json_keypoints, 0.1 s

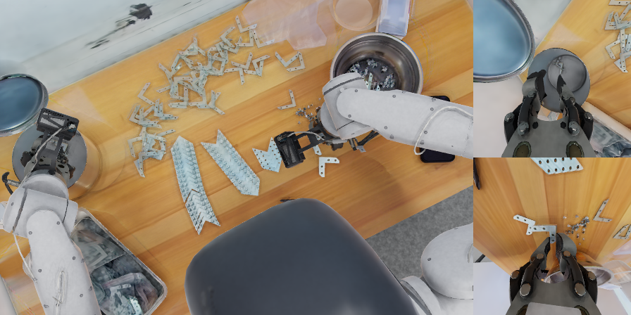R 317 -266 48, 2 5 -100, 100 -7 2, 10. L 514 250 145, 62 -7 -79, -60 -69 -41, 20. Camera 172 14 1285, 14 -7 -99, -44 -90 0
{"right": {"points": [314.6, -272.3, 168.1, 301.9, -265.0, 48.0, 331.8, -267.1, 48.5]}, "left": {"points": [440.1, 259.0, 239.6, 502.0, 236.8, 137.3, 525.8, 264.1, 153.5]}}

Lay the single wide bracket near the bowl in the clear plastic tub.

{"right": {"points": [320.1, -254.6, 177.6, 315.4, -237.1, 58.6, 335.3, -239.1, 59.2]}, "left": {"points": [422.8, 258.5, 238.4, 485.3, 217.8, 142.2, 510.1, 247.4, 154.3]}}
